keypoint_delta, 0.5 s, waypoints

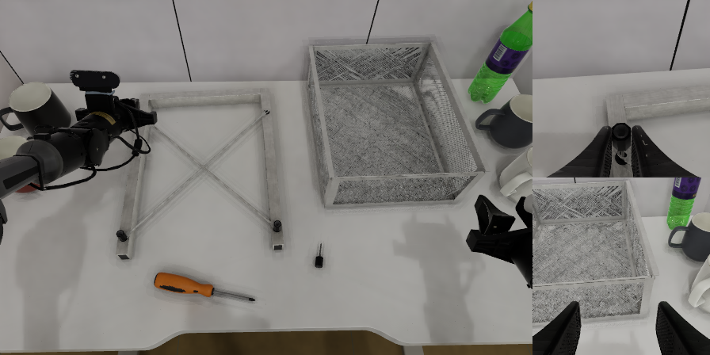R 323 448 239, 5 40 92, 100 1 -6, 48. L -272 555 527, 6 50 86, 100 0 -6, 12. Camera 643, 0 84 54, 100 0 0

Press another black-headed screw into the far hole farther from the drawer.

R500500500496500500505500500 L501512502486499501510499499
